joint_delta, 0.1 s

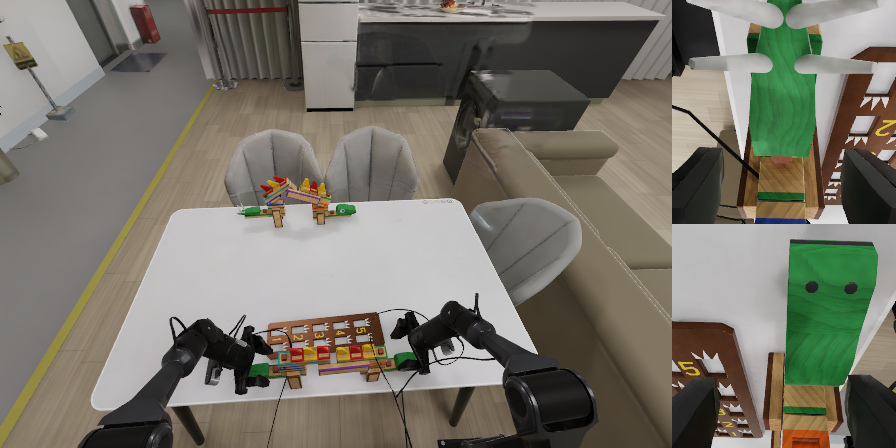R joints 5 89 -42 38 50 66, 241 -165 74, 2 48 -88, -100 -4 -5, 66. L joints 3 82 -39 -36 59 -69, 210 188 96, 1 -49 -87, 100 3 -1, 62. Camera -68 23 907, 69 -3 -72, -5 -100 0

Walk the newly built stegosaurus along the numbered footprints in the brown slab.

R507510514516517491499 L500500500500500500499
